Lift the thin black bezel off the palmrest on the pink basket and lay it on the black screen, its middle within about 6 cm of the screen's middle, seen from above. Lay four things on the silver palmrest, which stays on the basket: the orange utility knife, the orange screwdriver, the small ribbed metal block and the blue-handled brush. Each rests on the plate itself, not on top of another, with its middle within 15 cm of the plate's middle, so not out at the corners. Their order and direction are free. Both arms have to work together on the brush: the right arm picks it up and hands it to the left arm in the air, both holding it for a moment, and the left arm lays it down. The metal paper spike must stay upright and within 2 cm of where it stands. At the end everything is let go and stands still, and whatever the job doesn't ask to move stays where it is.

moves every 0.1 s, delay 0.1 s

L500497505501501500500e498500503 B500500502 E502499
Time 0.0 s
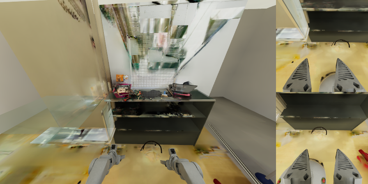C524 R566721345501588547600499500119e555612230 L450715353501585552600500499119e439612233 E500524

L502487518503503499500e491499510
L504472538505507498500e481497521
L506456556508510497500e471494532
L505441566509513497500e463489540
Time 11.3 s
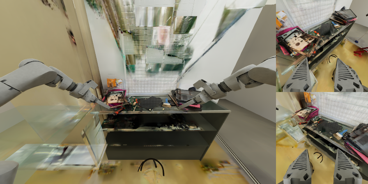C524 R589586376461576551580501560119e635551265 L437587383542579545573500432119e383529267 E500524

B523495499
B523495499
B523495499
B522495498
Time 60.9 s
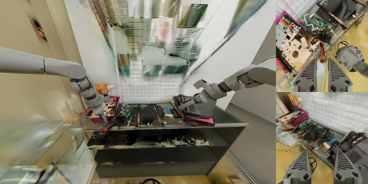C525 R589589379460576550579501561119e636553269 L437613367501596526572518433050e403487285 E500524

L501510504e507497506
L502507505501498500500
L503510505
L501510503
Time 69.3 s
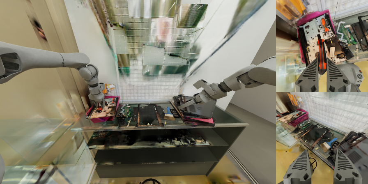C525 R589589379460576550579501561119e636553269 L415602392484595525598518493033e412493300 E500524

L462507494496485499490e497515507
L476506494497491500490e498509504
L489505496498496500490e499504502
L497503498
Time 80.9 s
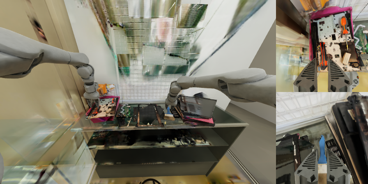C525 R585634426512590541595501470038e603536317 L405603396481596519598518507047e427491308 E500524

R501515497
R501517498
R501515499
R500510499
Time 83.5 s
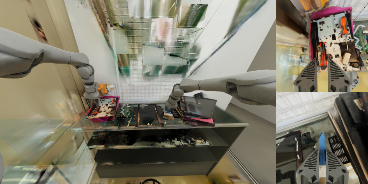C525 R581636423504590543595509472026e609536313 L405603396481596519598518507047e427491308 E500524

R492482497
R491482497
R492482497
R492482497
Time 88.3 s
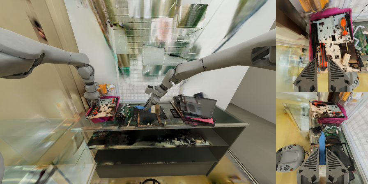C525 R516603390453585525512479597026e609506308 L405603399482596522598517506047e427491308 E500524

L505498534510507499500e494500497
L511496541512510499500e493501497
L519494546514513498500e492501496
L528491547515516497500e491501496
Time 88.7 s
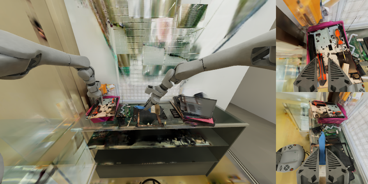C525 R516603390453585525512479597026e609506308 L409602415488591540599516495047e425491307 E500524

L538485548515520497500e490501495
L550480545515524497500e490502495
L560480535515528496500e489502495
L571479523514531496500e488501494
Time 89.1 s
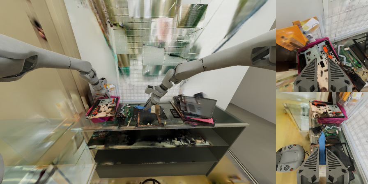C525 R516603390453585525512479597026e609506308 L428595432508581559593515466047e421492305 E500524

L580475510513534497500e488501493
L586476494511536498500e489501493
L585482477509537500500e489502494
L580487462508538501500e489502494
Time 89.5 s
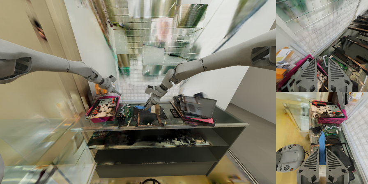C525 R516603390453585525512479597026e609506308 L461586431540571558566522428047e417492303 E500524

L572492449506538502500e490502494
L562496441505536503500e491502494
L550499439504533504500e491502494
L538502439503530505500e492502495
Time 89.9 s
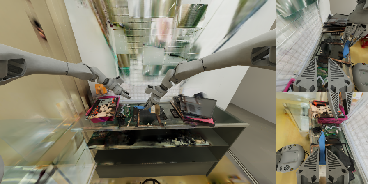C525 R516603390453585525512479597026e609506308 L486586409561570537521530407047e413493301 E500524

L526505445502526505500e494502496
L517506453501521504500e495502497
L510504465501516503500e496501498
L505503479501510502500e498501499
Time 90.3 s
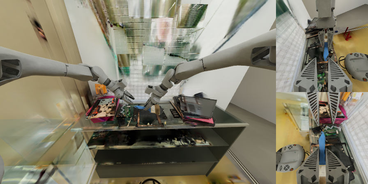C525 R516603390453585525512479597026e609506308 L493588390565574519491532406047e411493300 E500524

L502501491501504501500e499500499
L501501497
hold
hold
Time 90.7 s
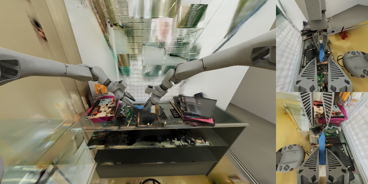C525 R516603390453585525512479597026e609506308 L494588388565574517487532406047e411493299 E500524

hold
L504503502501500502500
L509507503500501503500
L507506501
L507508502
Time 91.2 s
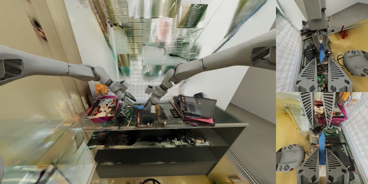C525 R516603390453585525512479597026e609506308 L496590389563576516485533407047e413493301 E500524

L508509503500499502500
L507507503
L507506501
L508507501
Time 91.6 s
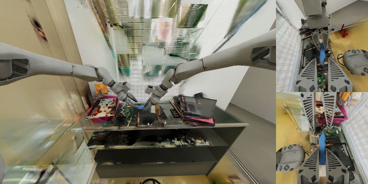C525 R516603390453585525512479597026e609506308 L499592390561577517485533407047e415493303 E500524

L508508501
L505505501
L504505502
L505505503
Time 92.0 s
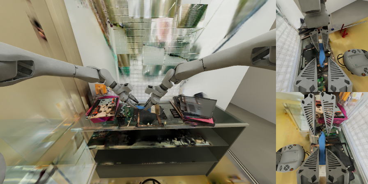C525 R516603390453585525512479597026e609506308 L501595390561577517485533407047e417494304 E500524

L505505502
L505504502
L504504502
L504503502
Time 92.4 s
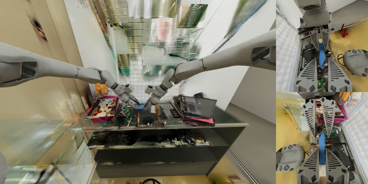C525 R516603390453585525512479597026e609506308 L502597390561577517485533407047e418494305 E500524

L504503502
L504503502
L503503502
L503502502
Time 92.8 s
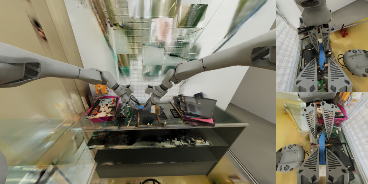C525 R516603390453585525512479597026e609506308 L503598390561577517485532407047e419495306 E500524

L503501502
L503501502
L502502502
L502502502
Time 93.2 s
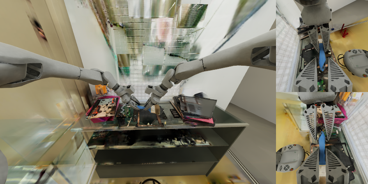C525 R516603390453585525512479597026e609506308 L504599391561577517485532407047e419495307 E500524

L502501501
L503501501
L503502501
L503502501
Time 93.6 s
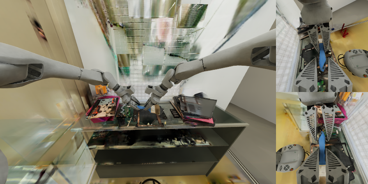C525 R516603390453585525512479597026e609506308 L505600391561577517485533407047e419496307 E500524

L503502501
L503501502
L502501502
L501500502500500500460
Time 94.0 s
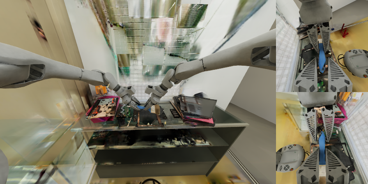C525 R516603390453585525512479597026e609506308 L505601391561577517485532407047e420496308 E500524

L501500501500500500460
L501499501500500500470
L501499501500500500470
L501499500500500500470
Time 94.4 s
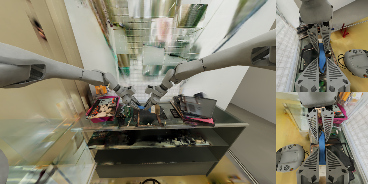C525 R516603390453585525512479597026e609506308 L505601391561577517485532407031e420496308 E500524

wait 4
R500500500500500500524
R500500500500500500524
R500500500500500500522
hold
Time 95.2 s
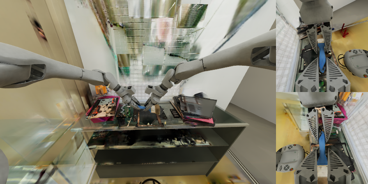C525 R516603390453585525512479597047e609505308 L506600391561577517485533407031e420496308 E500524

hold
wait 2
R502496499
R505491497
R508489497
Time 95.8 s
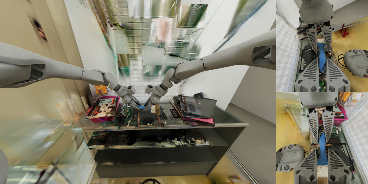C525 R516601389453585524512479597047e609505307 L506600391561577517485533407031e420496308 E500524

R510490498
R511490498
R511490498
R511490498
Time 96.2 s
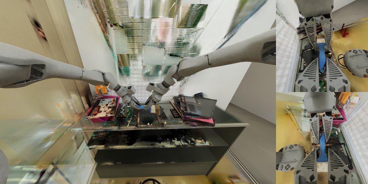C525 R518596388452585524512479597047e611503304 L506600391561577517485533407031e420496308 E500524

R510490498
R510490498
R511490498
R511490498
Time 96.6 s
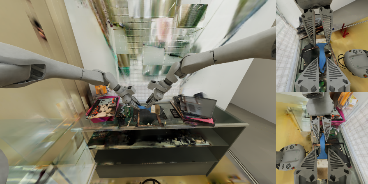C525 R521592387453585524512479597047e613501302 L506600391561577517485533407031e420496308 E500524

R511490498
R511490498
R511490498
R508495500
